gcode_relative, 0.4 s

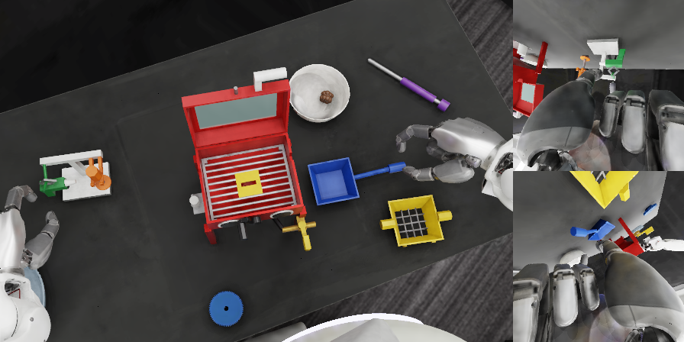R 411 -315 87, 17 59 -79, -97 23 -3, 29, tips -52 -75 198, -46 -110 197, -24 -75 100, -4 -78 94, 14 -85 84. L 552 321 124, 50 -30 -81, 83 43 35, 28, tips -46 79 197, -46 117 198, -22 76 100, -2 78 94, 15 87 84. Camera 225 53 964, 29 -11 -95, -37 -93 0

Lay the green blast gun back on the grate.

T1 G91 G1 X0.0 Y0.0 Z0.0 A0.0 B0.0 C0.0 S30.5
T2 G91 G1 X-13.8 Y36.9 Z-15.3 A-4.9 B0.7 C9.0 S26.6
